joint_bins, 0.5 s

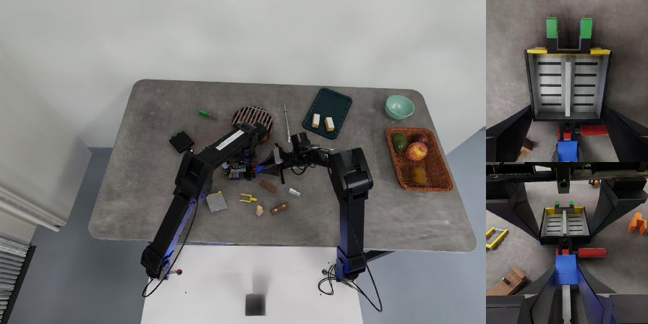R joints 15 126 76 -15 -61 -64, 387 -42 15, -7 86 -50, 100 7 -1, 24. L joints -36 139 120 -69 0 -132, 382 23 19, 1 0 -100, 100 9 1, 76. Camera -126 47 979, 49 -1 -87, 1 -100 2

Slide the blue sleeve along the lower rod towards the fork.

123 129 130 120 126 120 0 128 127 127 128 128 128 103
